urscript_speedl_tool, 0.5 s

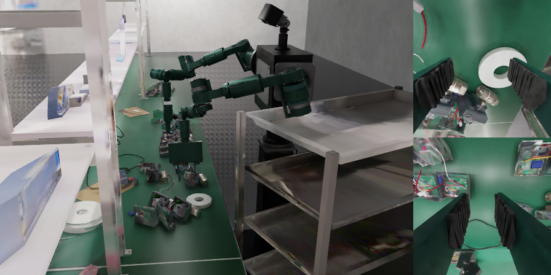R -206 708 2065, 0 100 4, 14 4 -99, 26. L -88 799 1659, 5 97 -22, 100 -4 4, 61. Camera 891, 0 34 94, 100 0 0

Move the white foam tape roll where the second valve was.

speedl(in_tool([0.000, 0.000, 0.000, 0.00, 0.00, 0.00]), a=5) # right
rq_move(174) # right
speedl(in_tool([-0.067, 0.015, 0.026, -0.06, -0.13, 0.01]), a=5) # left
rq_move(57) # left
